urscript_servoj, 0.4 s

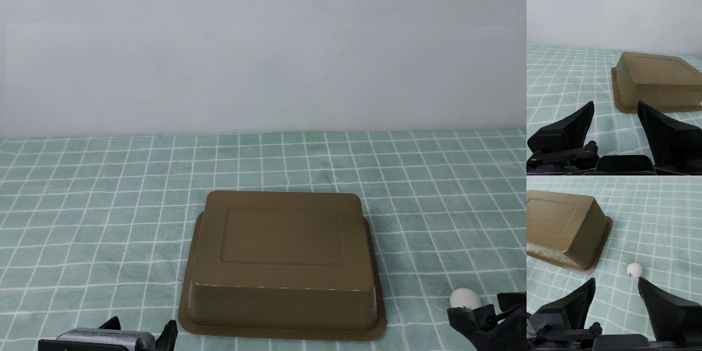R joints 8 47 -16 20 28 -21, 197 -235 106, 55 24 -80, 28 -96 -10, 66. L joints -100 79 -2 -96 -65 9, 181 175 96, 88 -17 -44, -13 -98 13, 69. Camera 10 21 547, 68 1 -73, 0 -100 -2
servoj([0.1375, 0.8280, -0.2721, 0.3497, 0.4916, -0.3681]) # right
rq_move(87) # right
servoj([-1.7525, 1.3807, -0.0377, -1.6693, -1.1344, 0.1490]) # left
rq_move(79) # left

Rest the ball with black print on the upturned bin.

servoj([0.1621, 0.9565, -0.4136, 0.1029, 0.6310, -0.1062]) # right
rq_move(88) # right
rq_move(78) # left
